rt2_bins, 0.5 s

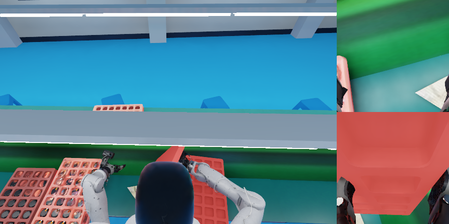R 483 7 313, 35 93 13, 93 -36 0, 96. L 461 355 247, 79 -19 -58, -25 -97 -2, 121. Camera -54 -32 1315, 68 3 -73, 4 -100 -1

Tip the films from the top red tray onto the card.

0 130 147 152 63 155 113 138 128 128 128 128 128 128 0
